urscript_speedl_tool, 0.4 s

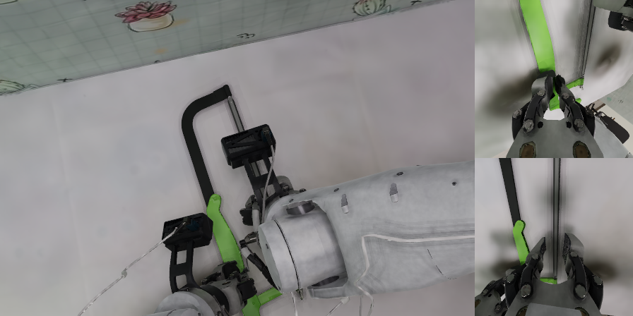R 47 748 80, -15 94 32, 94 3 34, 32. L 10 766 -43, 38 88 27, 88 -44 20, 0. Camera 786, 0 98 19, 100 0 0

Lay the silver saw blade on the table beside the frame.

speedl(in_tool([-0.014, 0.004, 0.029, 0.01, 0.02, -0.02]), a=5) # right
rq_move(188) # right
speedl(in_tool([0.000, 0.000, -0.001, 0.00, 0.00, 0.00]), a=5) # left
rq_move(255) # left
